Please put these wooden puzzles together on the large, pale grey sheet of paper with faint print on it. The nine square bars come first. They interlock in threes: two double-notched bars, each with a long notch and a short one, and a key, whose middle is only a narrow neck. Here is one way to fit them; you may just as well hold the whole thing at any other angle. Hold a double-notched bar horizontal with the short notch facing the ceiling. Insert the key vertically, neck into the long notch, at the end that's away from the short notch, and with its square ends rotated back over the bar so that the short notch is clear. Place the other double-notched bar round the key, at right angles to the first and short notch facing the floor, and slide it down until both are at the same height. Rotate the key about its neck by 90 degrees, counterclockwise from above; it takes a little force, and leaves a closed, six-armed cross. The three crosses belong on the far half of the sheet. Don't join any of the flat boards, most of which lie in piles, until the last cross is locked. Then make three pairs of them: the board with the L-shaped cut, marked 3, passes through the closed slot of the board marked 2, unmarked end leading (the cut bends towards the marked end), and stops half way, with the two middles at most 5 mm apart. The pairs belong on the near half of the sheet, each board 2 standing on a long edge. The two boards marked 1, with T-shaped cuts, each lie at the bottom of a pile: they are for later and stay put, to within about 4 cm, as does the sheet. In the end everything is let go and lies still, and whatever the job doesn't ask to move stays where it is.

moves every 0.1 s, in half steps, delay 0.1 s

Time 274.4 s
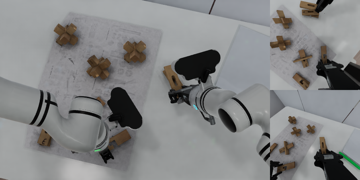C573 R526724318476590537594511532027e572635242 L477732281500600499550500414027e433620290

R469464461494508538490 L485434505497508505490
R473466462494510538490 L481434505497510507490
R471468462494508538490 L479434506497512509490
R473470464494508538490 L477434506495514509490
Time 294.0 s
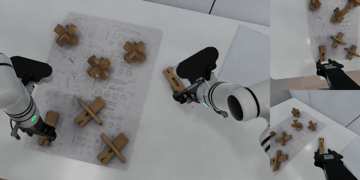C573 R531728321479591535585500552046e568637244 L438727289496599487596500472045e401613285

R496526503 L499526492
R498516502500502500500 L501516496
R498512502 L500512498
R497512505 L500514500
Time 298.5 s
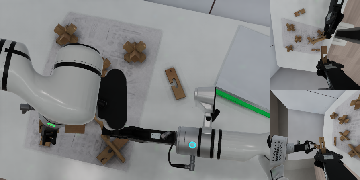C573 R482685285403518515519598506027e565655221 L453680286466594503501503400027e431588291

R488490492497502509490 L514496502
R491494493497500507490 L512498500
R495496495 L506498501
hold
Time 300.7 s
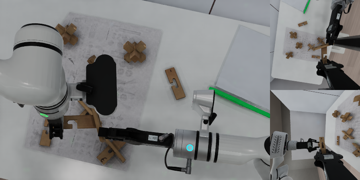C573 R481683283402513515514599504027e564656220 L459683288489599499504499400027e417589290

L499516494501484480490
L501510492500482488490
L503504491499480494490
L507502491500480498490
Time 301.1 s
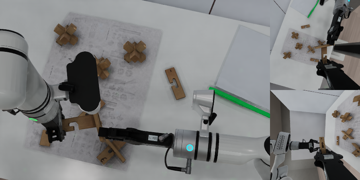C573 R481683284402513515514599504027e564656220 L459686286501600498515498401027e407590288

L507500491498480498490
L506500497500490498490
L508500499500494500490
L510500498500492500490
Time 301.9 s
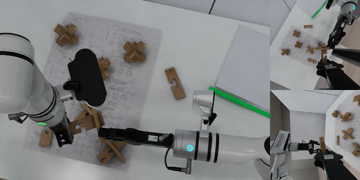C573 R481683283402513515514599504027e564656220 L463685285502600497528497404027e409590288

hold
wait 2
L513498504
L524496508500500498490
L521496506
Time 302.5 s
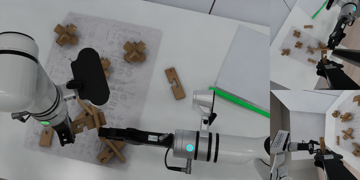C573 R481683283402513515514599504027e564656220 L464685285502600497528497404027e411590289

L519496505
L519496505
L519496505
L515498504
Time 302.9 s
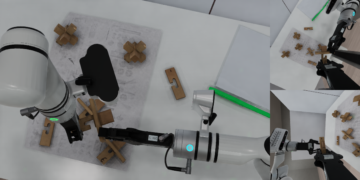C573 R481683283402513515514599504027e564656220 L468685286503600497528496404027e414591290

L515498504
L515498504
L511498502
L509498503
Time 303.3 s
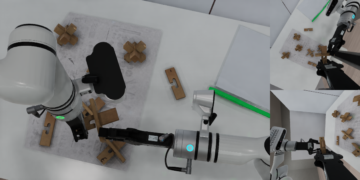C573 R481683283402513515514599504027e564656220 L470684287503600497528496404027e416591290

L504498501
L498500498
hold
hold
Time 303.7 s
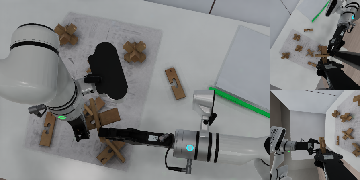C573 R481683283402513515514599504027e564656220 L471684287503600497528496404027e417591290

hold
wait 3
R500500500500500500520
R500500500500500500521
R500500500500500500518
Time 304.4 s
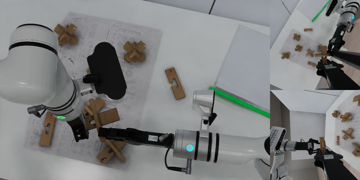C573 R481683283402513515514599504035e564656220 L470684287503600497528496404027e416591290

hold
hold
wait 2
R506500499
R514498498
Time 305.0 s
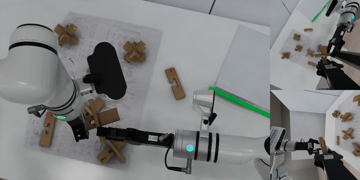C573 R481683283402513515514599504046e564656220 L471684287503600497528496404027e416591290

R528498497
R538498497
R548498498
R554496495
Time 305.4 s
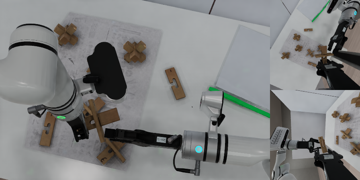C573 R486682282402513514513599504046e567655220 L471684287503600497528496404027e416591290

R548498496 L496512499496494503490
R538500497 L489526498495488507490
R526500500 L480550491494482511490
R520500501 L478564488490478514490
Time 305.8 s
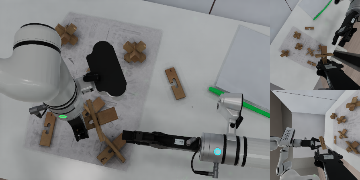C573 R494681281402513515513599504046e570654219 L469688287500600495534496406027e417593291

R512498500 L483548487492484510490
R506500501 L484548491494482511490
L480562489492478514490
L482552489492482512490
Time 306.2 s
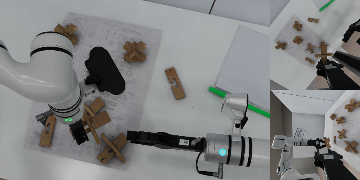C573 R495681281402513515514599504046e571653219 L465698285493599490548495413027e420599292

L483552487492482510490
L480562487492478512490
L480556487492482512490
L484556489492484512490
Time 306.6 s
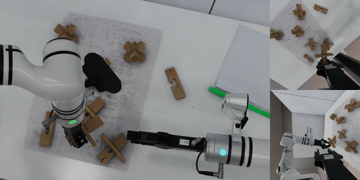C573 R496681281402513515514599504046e571653219 L461710284487598484561495421027e423607292

L484564491492482512490
L482566487494482511490
L490542490495488507490
L495534493496494503490
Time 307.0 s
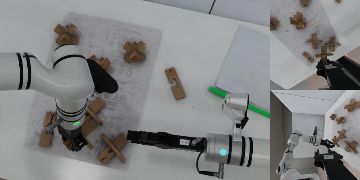C573 R496681281402513515514599504046e571653219 L458721282483596478570496429027e427616291

L497536496
L495536495498498502490
L497528494
L497524494
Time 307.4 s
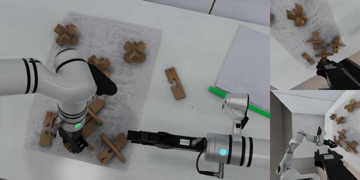C573 R496681281402513515514599504046e571653219 L457727282482596476572496431027e428620290

L499518496498498502490
L499516496
L499516496
L499516496
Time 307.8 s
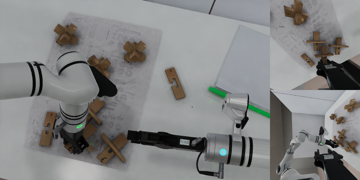C573 R496681281402513515514599504046e571653219 L457731282482595476573497431027e430623289

L499516496
L499510496500500500514
L499504496500502500513
L500502498500502500511
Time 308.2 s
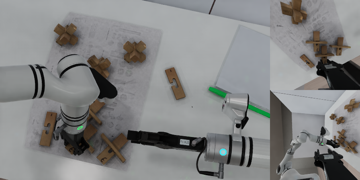C573 R496681281402513515514599504046e571653219 L457733282482595476573497431032e430624288

hold
hold
hold
hold
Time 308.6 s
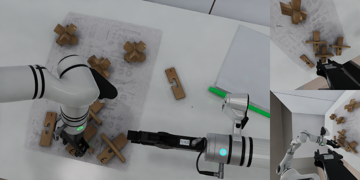C573 R496681281402513515514599504046e571653219 L457733282482595476572497431038e430624289

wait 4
L502488502
L503476506
L508450511
L509430515
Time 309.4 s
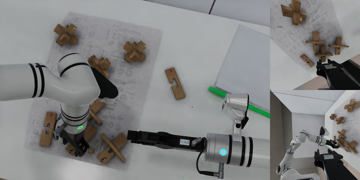C573 R496681281402513515514599504046e571653219 L458730282481595476572496431038e430622289

L508426513
L502432510
L501450504
L499466504
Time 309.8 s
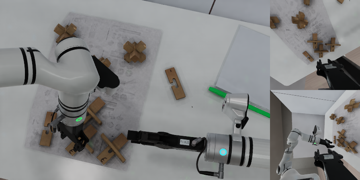C573 R496681281402513515514599504046e571653219 L459717283481595476572496431038e429614291

L500484500
L500494502
hold
hold
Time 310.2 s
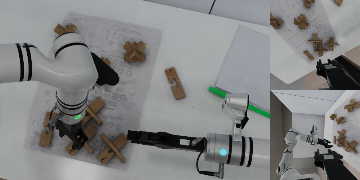C573 R496681281402513515514599504046e571653219 L459714284481595476572497431038e428612292

hold
hold
hold
hold
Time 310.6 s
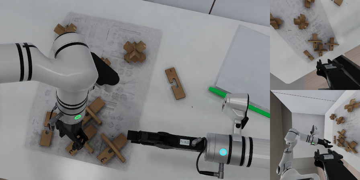C573 R496681281402513515514599504046e571653219 L459714284481595476572497431038e428612292

hold
hold
hold
hold
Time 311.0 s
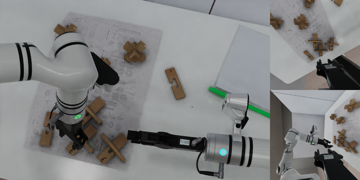C573 R496681281402513515514599504046e571653219 L459714284482595476572497431038e428612292

hold
hold
hold
hold
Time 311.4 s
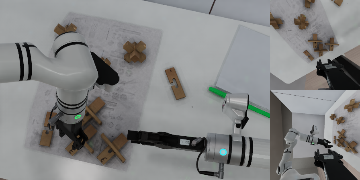C573 R496681281402513515514599504046e571653219 L459714284482595476572497431038e428612292

done
